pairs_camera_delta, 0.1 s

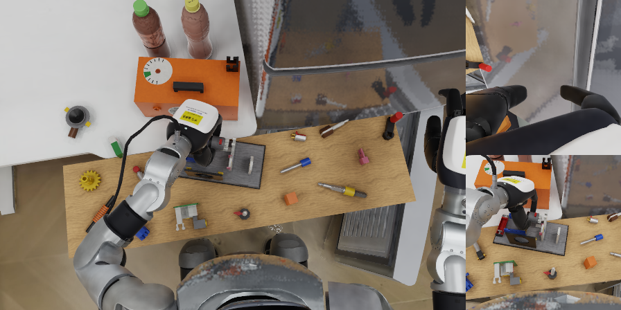R 373 -86 643, 1 -66 76, -3 -76 -65, 42, tips -19 93 191, -20 149 198, -18 100 111, -38 101 107, -57 106 101. L -45 -29 853, 33 32 89, 24 -94 25, 29, tips 10 99 191, 12 144 195, 12 102 112, 31 108 109, 49 113 101. Camera 891, 0 -21 -98

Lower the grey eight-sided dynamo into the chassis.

R: position x=+0 y=+0 z=+0 grip=-2 thumb thumb_x=+0 thumb_y=-1 thumb_z=+0 index index_x=+0 index_y=+1 index_z=+0 | L: position x=+4 y=+1 z=+6 rotation rx=-0.1 ry=+0.1 rz=-0.5 grip=-29 thumb thumb_x=+0 thumb_y=+0 thumb_z=+0 index index_x=+0 index_y=+0 index_z=+0
